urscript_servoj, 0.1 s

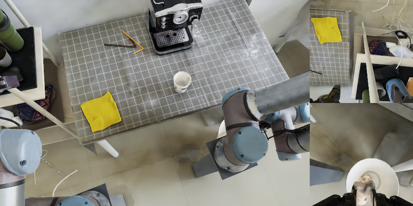R joints -19 -54 156 -178 -83 41, 88 -551 589, 18 18 -97, 51 -86 -7, 25. L joints 71 -126 112 -103 -81 -14, 377 357 1158, 48 0 -88, 3 100 1, 87. Camera -25 50 1743, 33 -13 -93, -36 -93 0
servoj([-0.3322, -0.9505, 2.7216, -3.1026, -1.4555, 0.7160]) # right
rq_move(181) # right
servoj([1.2408, -2.1996, 1.9517, -1.7928, -1.4207, -0.2509]) # left
rq_move(0) # left

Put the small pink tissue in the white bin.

servoj([-0.2647, -0.3917, 2.5721, -3.5204, -1.4392, 0.7833]) # right
rq_move(255) # right
